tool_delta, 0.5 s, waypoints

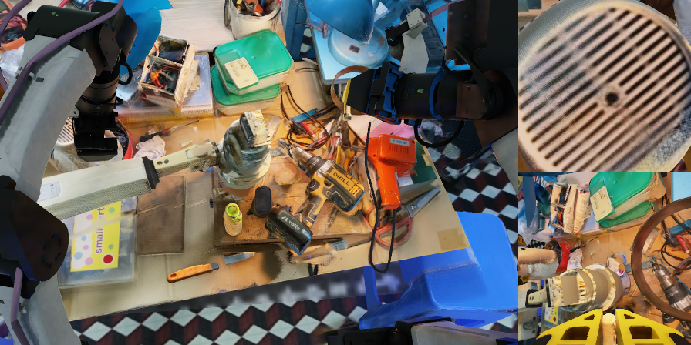R 157 446 320, -58 67 45, 80 58 15, 8. L -273 572 335, -39 92 4, -23 -14 96, 93. Camera 734, 4 92 40, 100 -4 0

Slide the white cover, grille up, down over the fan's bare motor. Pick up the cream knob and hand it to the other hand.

R500500500500500500492 L512503475494498499482
